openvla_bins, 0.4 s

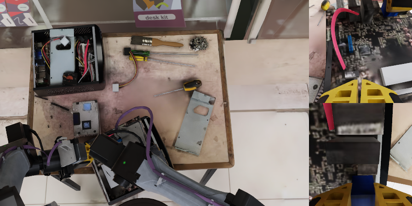R -11 141 961, 18 2 98, 88 -44 -15, 17. L -164 132 987, 87 -11 48, 26 93 -27, 0. Camera 1052, 0 -27 -96

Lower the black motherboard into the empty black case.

129 130 136 125 125 127 0 128 128 128 128 128 128 0
